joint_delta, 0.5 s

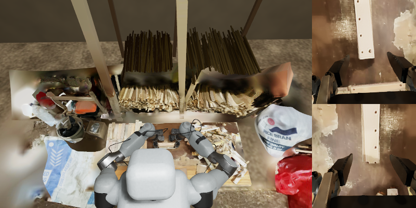R joints -30 53 -22 83 -22 -31 -72, 433 -151 80, 0 19 -98, 100 -1 0, 66. L joints 29 -75 23 -77 37 41 76, 431 -14 79, -1 -19 -98, -100 1 1, 66. Camera -95 -33 1542, 54 2 -84, 0 -100 -3

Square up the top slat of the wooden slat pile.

R445375609464718732514504 L581629337429327318487505
